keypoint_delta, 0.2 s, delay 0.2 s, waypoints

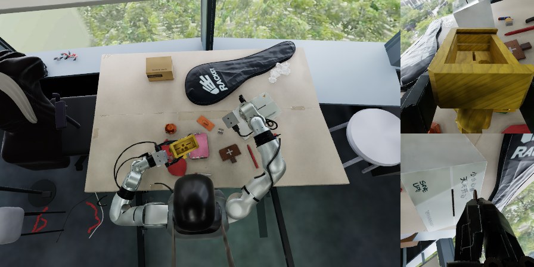R 176 821 387, 10 90 41, -54 -30 79, 1. L -95 876 242, 86 18 47, 39 35 -85, 62. Camera 1039, 0 94 33, 100 0 0

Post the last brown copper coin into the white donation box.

R524522520528495497533500491 L500499500485487534516516465
